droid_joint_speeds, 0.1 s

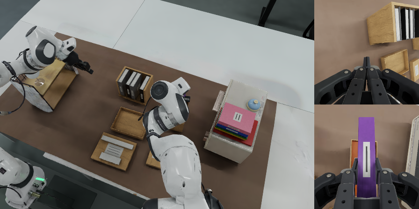R joints 25 -3 -5 -124 -30 142 32, 598 -219 210, 50 -11 -86, 14 -97 21, 27. L joints -16 -2 9 -120 -38 128 23, 591 290 201, 21 -50 -84, -14 -87 48, 1. Camera 5 -341 1189, 46 19 -87, 38 -93 0

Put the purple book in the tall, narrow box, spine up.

[-0.05, -0.12, -0.05, -0.27, 0.01, 0.41, 0.08, 1.00, 0.00, 0.00, 0.00, 0.00, 0.00, 0.00, 0.00, 0.99]
